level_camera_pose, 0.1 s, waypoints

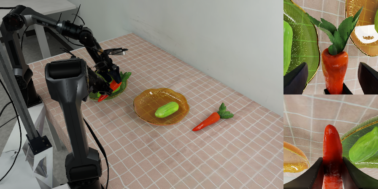R -149 623 812, 37 81 46, -78 0 63, 23. L -123 596 859, 44 89 -12, 63 -40 -67, 70. Camera 723, 0 62 79, 100 0 0
R463656453537581546422500563023 L469649465544589488563460433070

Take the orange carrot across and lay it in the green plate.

R463656453537581546422500563000 L472653463544589488562460433029
